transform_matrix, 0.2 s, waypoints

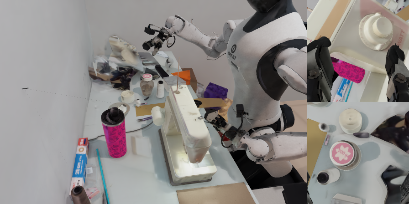R 455 -457 290, 74 28 -61, 36 -93 -1, 120. L 229 91 185, 57 -81 14, -35 -40 -85, 65. Camera 585 813 819, -11 -80 -58, -99 13 0
right matrix: 0.576 0.357 0.736 0.455 0.215 -0.934 0.285 -0.457 0.789 -0.005 -0.615 0.290; gripper: 0.120
left matrix: -0.739 -0.352 0.574 0.229 -0.436 -0.400 -0.806 0.091 0.513 -0.847 0.142 0.185; gripper: 0.065

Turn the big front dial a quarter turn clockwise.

left matrix: -0.818 -0.141 0.558 0.234 -0.477 -0.375 -0.795 0.055 0.321 -0.916 0.240 0.165; gripper: 0.068
